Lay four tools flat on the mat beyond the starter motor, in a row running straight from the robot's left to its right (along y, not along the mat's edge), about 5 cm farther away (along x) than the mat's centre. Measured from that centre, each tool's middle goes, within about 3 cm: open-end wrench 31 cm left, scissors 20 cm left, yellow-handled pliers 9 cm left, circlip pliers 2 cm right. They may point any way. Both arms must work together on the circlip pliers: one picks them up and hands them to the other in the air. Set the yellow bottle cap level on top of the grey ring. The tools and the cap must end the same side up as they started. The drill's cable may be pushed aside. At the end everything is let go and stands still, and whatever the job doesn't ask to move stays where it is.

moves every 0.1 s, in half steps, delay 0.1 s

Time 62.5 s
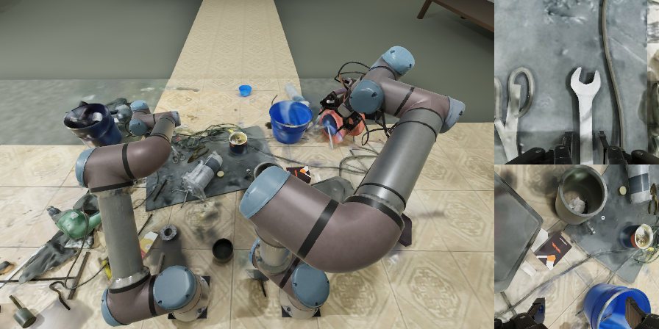C551 R581639411477592533430461559087 L375736455504599488405500469031

L504504499500500500514
L504502501500500500514
hold
hold
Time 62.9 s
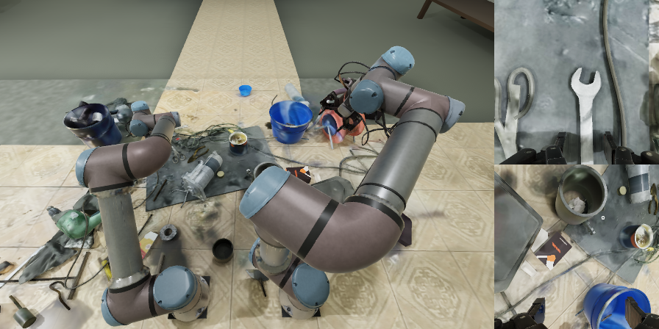C551 R581639411477592533430461559087 L375737455504599488405500469044

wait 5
L500488500
L502476500
L510448497502496502500
L520420499503494505500
L546388490507486509500
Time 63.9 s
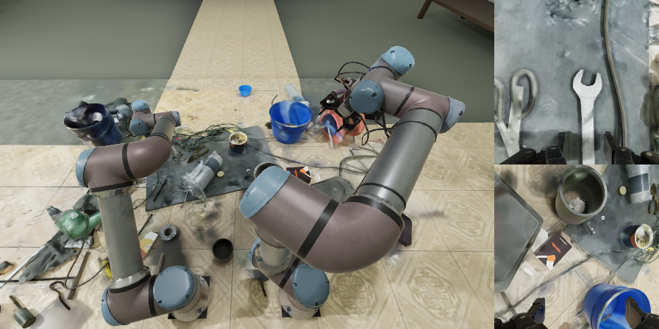C551 R581639411477592533430461559087 L376733455504599488405500468044

L565366481508480513500
L587354471512474516505
L602348463514472518505
L583382471510478514507
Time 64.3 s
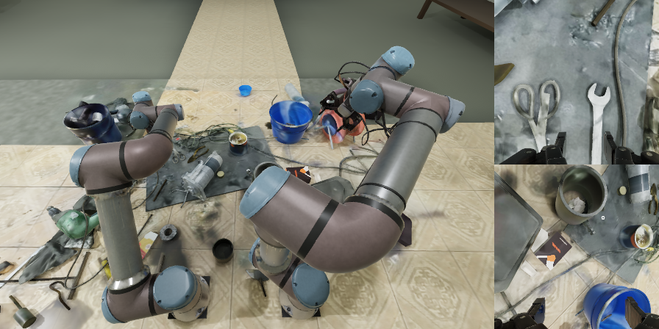C551 R581639411477592533430461559087 L383720453500600491408496462044

L589384468512476514507
L594384464512476514500
L609374458514474514500
L619366454516472516500
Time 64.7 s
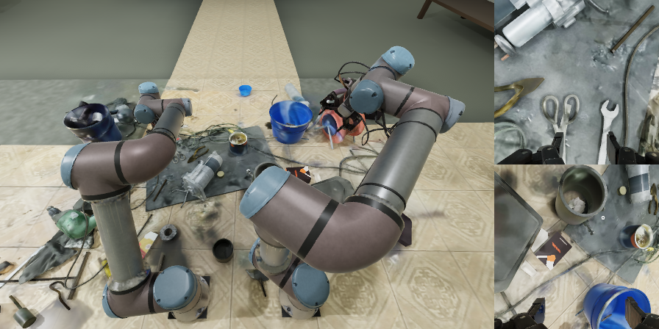C551 R581639411477592533430461559087 L396703449493600496413493451051

L594396464513478512500
L596396461513476512500
L602394459513476512500
L613384453514474514506
